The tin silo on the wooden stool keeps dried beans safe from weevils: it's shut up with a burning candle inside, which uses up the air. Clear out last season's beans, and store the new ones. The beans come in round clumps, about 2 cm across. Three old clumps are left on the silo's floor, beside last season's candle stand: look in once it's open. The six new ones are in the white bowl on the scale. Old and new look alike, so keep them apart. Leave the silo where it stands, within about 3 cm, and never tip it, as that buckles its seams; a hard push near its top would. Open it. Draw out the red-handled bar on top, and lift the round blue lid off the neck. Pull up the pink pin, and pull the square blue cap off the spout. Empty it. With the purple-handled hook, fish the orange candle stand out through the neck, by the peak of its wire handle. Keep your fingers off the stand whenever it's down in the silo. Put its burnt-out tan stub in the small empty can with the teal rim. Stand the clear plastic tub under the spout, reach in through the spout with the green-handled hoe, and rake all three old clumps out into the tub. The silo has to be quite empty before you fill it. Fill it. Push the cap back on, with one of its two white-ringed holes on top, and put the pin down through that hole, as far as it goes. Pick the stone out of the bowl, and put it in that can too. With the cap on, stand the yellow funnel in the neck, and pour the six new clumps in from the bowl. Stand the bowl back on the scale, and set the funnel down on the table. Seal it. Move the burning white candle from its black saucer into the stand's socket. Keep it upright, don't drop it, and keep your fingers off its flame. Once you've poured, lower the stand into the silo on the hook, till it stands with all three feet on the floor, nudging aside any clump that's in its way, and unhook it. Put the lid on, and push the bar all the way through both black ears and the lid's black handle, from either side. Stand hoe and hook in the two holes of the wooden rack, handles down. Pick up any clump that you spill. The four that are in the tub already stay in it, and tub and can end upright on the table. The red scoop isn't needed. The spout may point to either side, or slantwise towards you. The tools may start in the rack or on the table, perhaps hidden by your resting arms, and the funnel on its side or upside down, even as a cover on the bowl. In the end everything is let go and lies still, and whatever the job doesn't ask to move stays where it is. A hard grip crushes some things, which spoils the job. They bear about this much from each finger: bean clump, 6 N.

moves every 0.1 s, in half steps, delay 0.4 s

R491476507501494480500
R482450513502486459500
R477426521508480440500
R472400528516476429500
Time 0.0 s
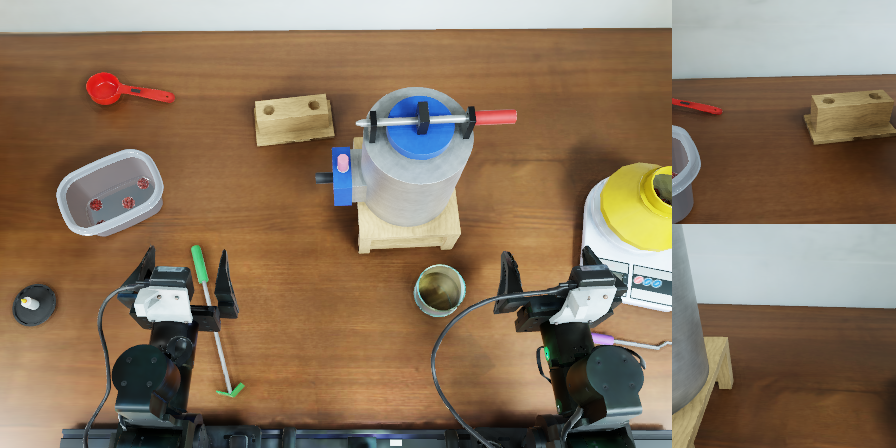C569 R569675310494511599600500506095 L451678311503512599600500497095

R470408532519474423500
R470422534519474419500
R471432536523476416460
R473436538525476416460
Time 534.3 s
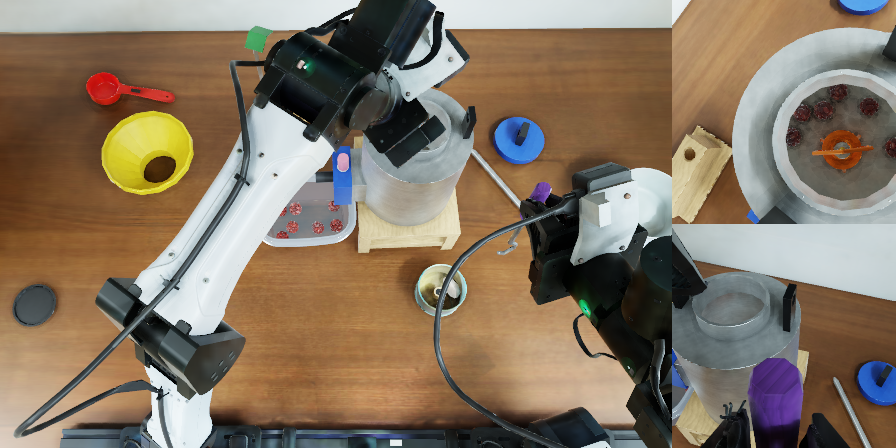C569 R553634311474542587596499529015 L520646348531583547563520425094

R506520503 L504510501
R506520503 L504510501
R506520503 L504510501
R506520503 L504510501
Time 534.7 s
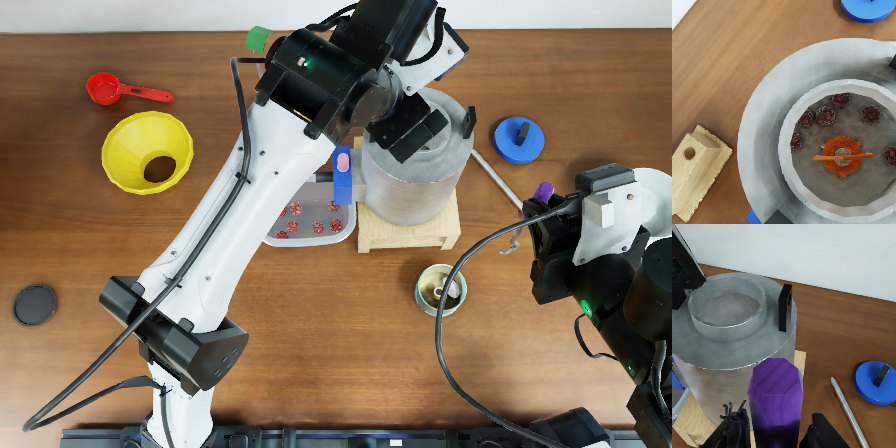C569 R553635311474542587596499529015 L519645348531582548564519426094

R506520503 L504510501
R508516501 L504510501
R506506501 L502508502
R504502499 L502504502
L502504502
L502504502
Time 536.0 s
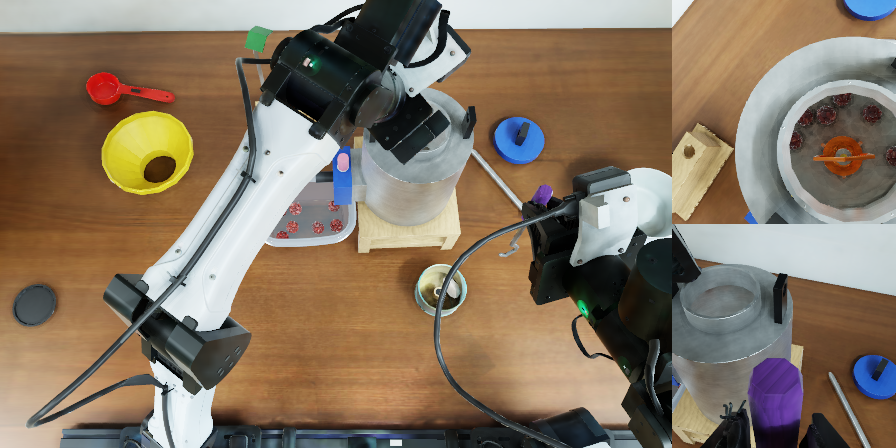C569 R554637311475543587596499528015 L520647348530583548565520426094

R503490510503510520490 L486470488495486480500
R504478518507518537490 L473442478492474461500
R505476523508526555490 L461416465490462443500
R506482525507530566490 L451392454490458429500
R508488527508532572490 L455392450487456423500
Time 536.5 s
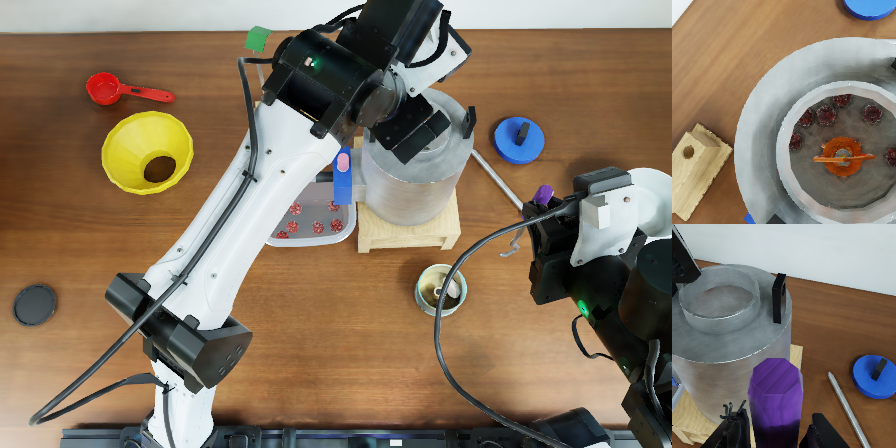C569 R554637312476541588596500526015 L520647348529583548566519427094

R510492529508534574490 L464408448483460420500
R508496529506534574490 L479436452478464418460
R506500529506534574490 L488456455476468418460
R508502531508536574490 L498474460472472419460
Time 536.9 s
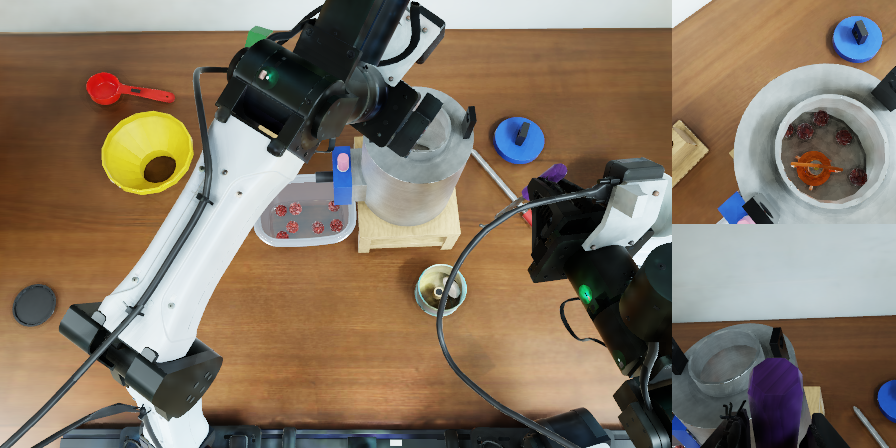C569 R555632317479525594595528514015 L515633344543572554581496442094

R511508535506538574490 L505482465471474419479
R511516537506538574490 L517500475467476420490
R513516537508538574490 L526514482465478420500
R513516537508540572490 L539530490457480421500
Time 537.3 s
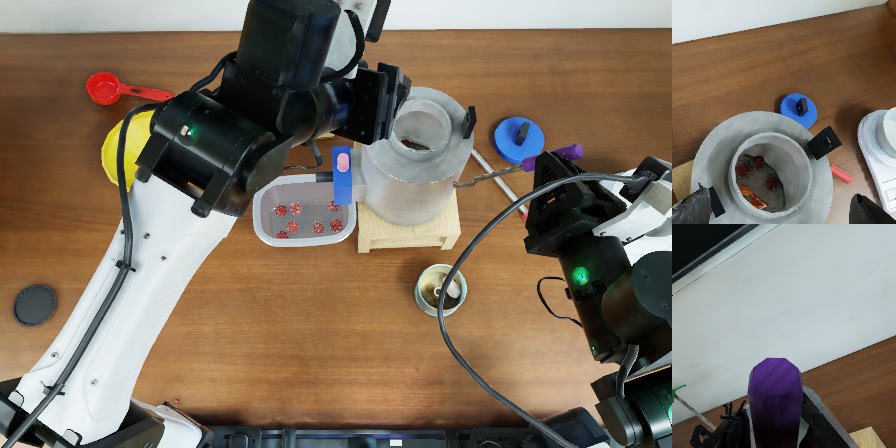C569 R556628322488509599579561504015 L515622339560552561580459457044

R515516534510540571490 L550538493451482424500
R515516534512540571490 L559540502447484427500
R515520534512540571490 L562544511444482429500
R512518531511536563490 L562554524443482439500
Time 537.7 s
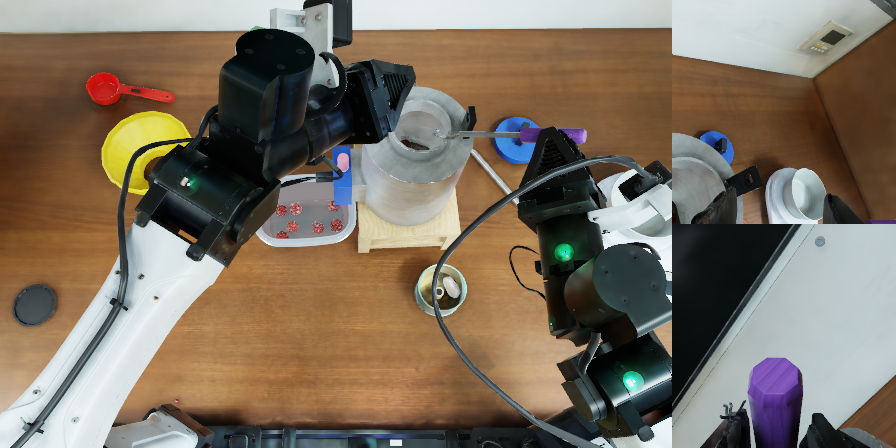C569 R557628327502500600555584499015 L519621339568532566563428470035

R510508527514532557490 L556566528442482450500
R506490515513520539490 L531552520459486467500
R503478506512512525490 L507534509475490481500
R496470501508504513490 L494518503487494492500
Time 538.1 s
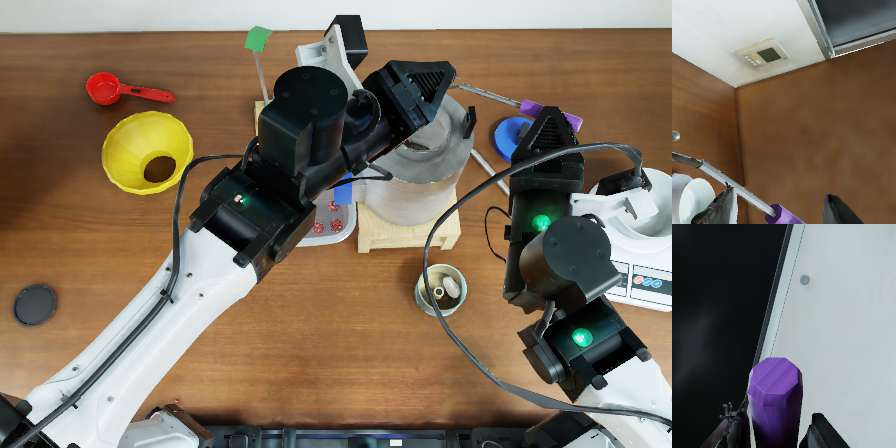C569 R558633335524499597518598496015 L532623341574516565526404493035

R492470501507500507490 L494514499494496497500
R488472502505498505490 L494514499
R486474504 L494514497
R486474504 L495514497
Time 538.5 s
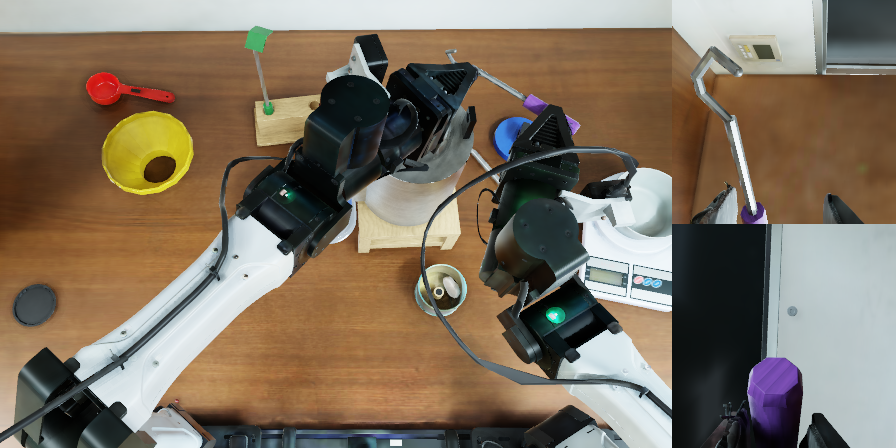C569 R561635337534500594503600499015 L537628344573516567512401511035

R486474504 L495516497
R486476504 L495514497
R486476504 L495514497
R486476504 L495514497
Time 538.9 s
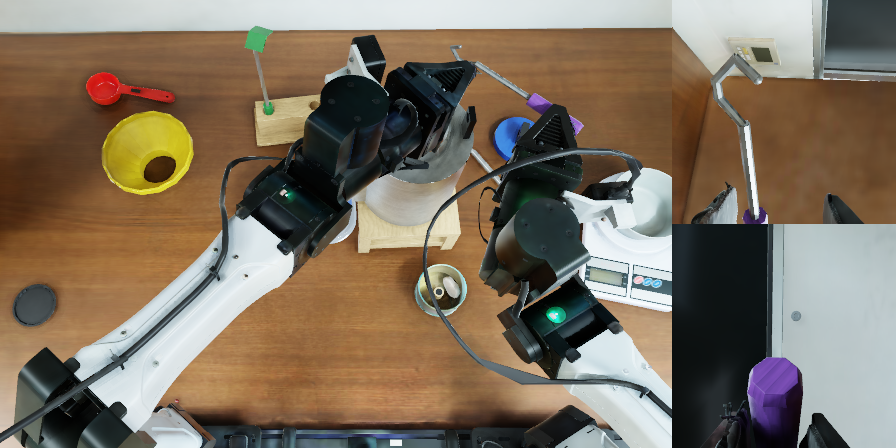C569 R561634337535499594501600500015 L536628344572516567511401512035

R486476504 L495514497
R488482502 L495514497
R490494501 L495514497
R494500501 L495508497
R496500503 L495498497
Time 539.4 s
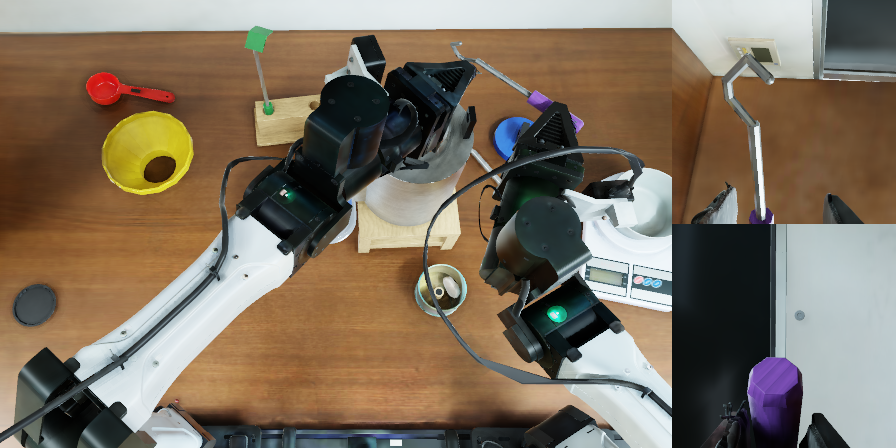C569 R560632337534499594500600501015 L536628344572516567511401512035

L497492496
L497490496
L497490496
L497490496
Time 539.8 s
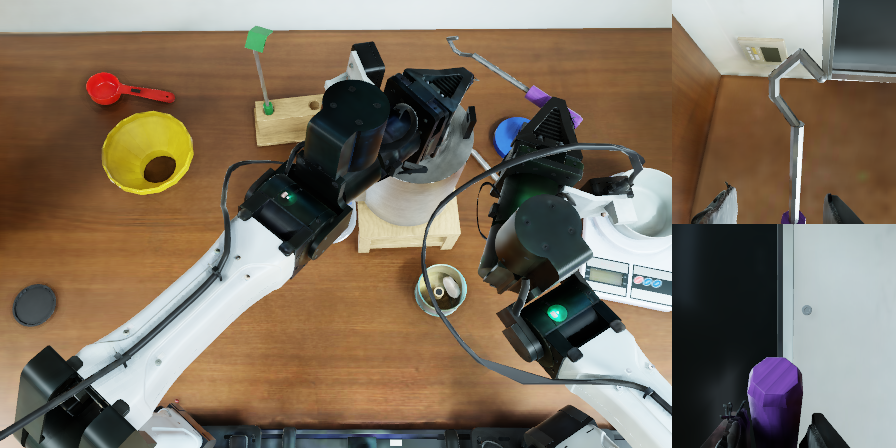C569 R560631337533498594500600502015 L536631344572519567513402514035

L498490498
L497490496
L497490496
L497492496
L497490496
